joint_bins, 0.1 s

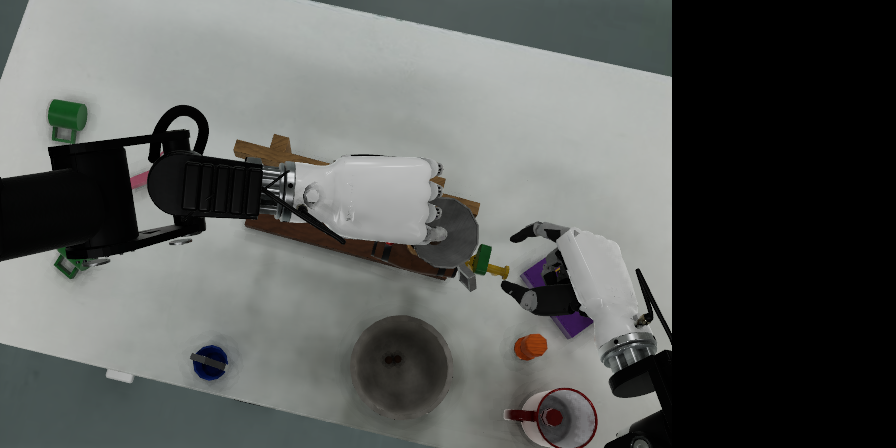R joints 46 -50 9 97 -65 -22 -8, 413 -142 145, -2 93 -37, 100 5 6, 45, tips -57 128 164, -65 192 181, -59 123 127, -78 125 114, -99 131 105. L joints -96 19 31 -79 97 39 -13, 403 -27 216, 6 -42 -91, 18 -89 42, 0, tips 5 128 195, 8 163 198, 20 129 150, 41 136 144, 62 141 138. Camera 199 -2 1002, 23 7 -97, 28 -96 0

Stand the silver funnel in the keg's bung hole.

128 128 128 128 128 128 128 190 128 128 128 128 128 128 128 128 128 128 128 128 128 128 128 131 128 125 130 129 129 126 0 128 128 128 128 128 128 128 128 128 128 128 128 128 128 128
